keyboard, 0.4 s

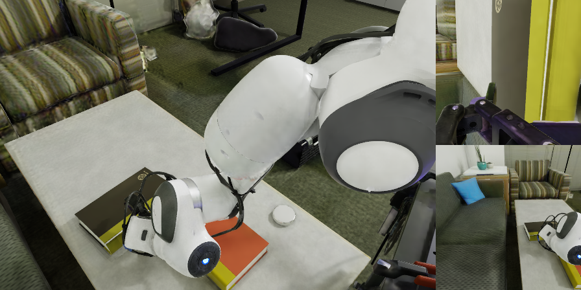R -218 703 522, -56 50 66, 39 86 -33, 89. Camera 756, 0 66 76, 100 0 0

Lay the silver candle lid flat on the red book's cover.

> d14 r37 s8 k1 e1 x1
